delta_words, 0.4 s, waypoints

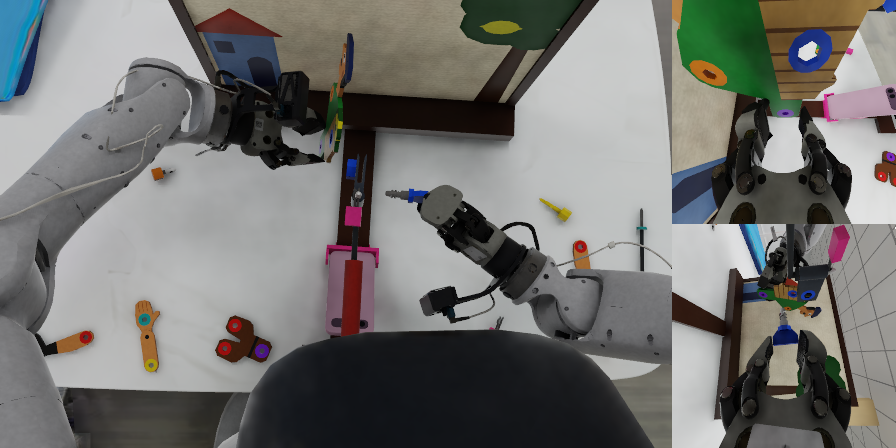R 127 841 172, -80 -1 59, 6 -100 7, 34. L -29 893 273, 86 51 -7, -5 -5 -100, 38. Camera 1072, 0 99 17, 100 0 0

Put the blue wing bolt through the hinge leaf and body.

R left 9 up 21 away 10 tipaway 9 ccw 1 close 34 L right 47 up 13 away 1 tipaway 1 cw 2 tipright 9 close 38
